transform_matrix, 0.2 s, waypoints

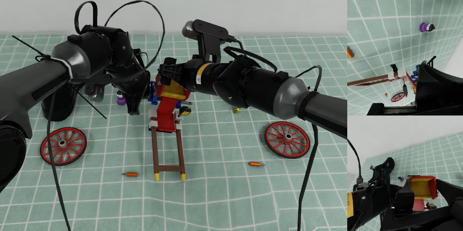R 477 36 155, 70 42 -58, 17 -88 -44, 72. L 461 113 111, 37 -21 -90, 92 -1 38, 7. Camera 12 52 577, 63 -1 -77, -1 -100 1
right matrix: 0.696 0.166 0.699 0.477 -0.209 -0.884 0.418 0.036 0.687 -0.437 -0.581 0.155; gripper: 0.072
left matrix: 0.089 0.924 0.373 0.461 0.978 -0.011 -0.206 0.113 -0.186 0.383 -0.905 0.111; gripper: 0.007

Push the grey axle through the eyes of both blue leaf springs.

right matrix: 0.697 0.158 0.700 0.478 -0.204 -0.891 0.404 0.033 0.688 -0.425 -0.589 0.152; gripper: 0.032
left matrix: 0.091 0.923 0.373 0.461 0.978 -0.013 -0.207 0.114 -0.187 0.384 -0.904 0.112; gripper: 0.000
